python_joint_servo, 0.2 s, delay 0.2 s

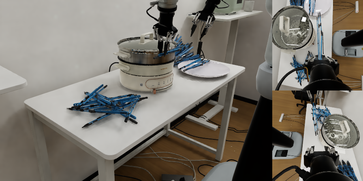R joints 51 29 -93 112 46 -30 -41, 437 -134 252, 16 42 -89, 99 -2 16, 50. L joints -77 -52 127 -118 -72 25 21, 409 177 231, 15 -16 -98, -99 -7 -14, 17. Camera -132 948 483, 61 -69 -40, -75 -66 0
right.servo_j([0.896, 0.508, -1.619, 1.955, 0.807, -0.528, -0.722])
right.gripper.move(0.050)
left.servo_j([-1.343, -0.915, 2.213, -2.064, -1.258, 0.443, 0.373])
left.gripper.move(0.017)

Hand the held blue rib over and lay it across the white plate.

right.servo_j([0.918, 0.588, -1.548, 2.009, 0.913, -0.641, -0.670])
left.servo_j([-1.326, -1.083, 2.105, -2.047, -1.401, 0.454, 0.320])
left.gripper.move(0.000)
